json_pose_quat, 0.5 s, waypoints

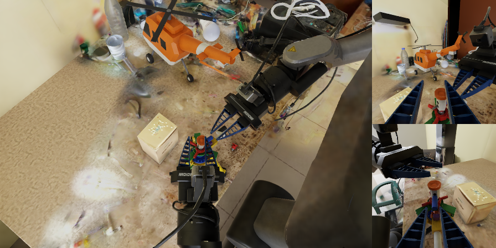R 242 -61 175, 29 89 -34, 95 -32 -1, 21. L 264 10 220, 57 -82 9, -82 -57 -2, 36. Camera 156 215 733, 27 -40 -88, -82 -57 0
{"right": {"position": [0.242, -0.061, 0.175], "rotation": [0.339, -0.668, -0.476, -0.461], "gripper": 0.021}, "left": {"position": [0.264, 0.010, 0.220], "rotation": [0.337, 0.596, -0.320, 0.655], "gripper": 0.036}}

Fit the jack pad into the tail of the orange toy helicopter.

{"right": {"position": [0.199, -0.152, 0.114], "rotation": [0.357, -0.697, -0.564, -0.263], "gripper": 0.032}, "left": {"position": [0.357, -0.050, 0.220], "rotation": [0.311, 0.403, -0.582, 0.634], "gripper": 0.037}}
